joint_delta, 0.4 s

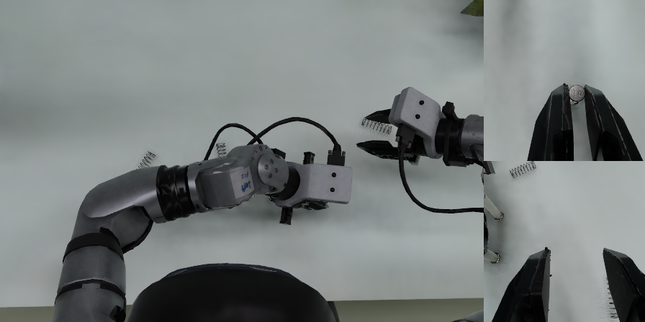R joints -30 -63 20 15 33 10 67, 299 -183 106, 26 73 -63, 94 -34 -2, 40. L joints -65 20 -64 -7 -32 56 -30, 203 -119 61, -10 -66 -74, -99 14 1, 12. Camera 99 7 718, 24 0 -97, 0 -100 0

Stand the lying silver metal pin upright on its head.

R407491554566430545533501 L500500500500500500500488
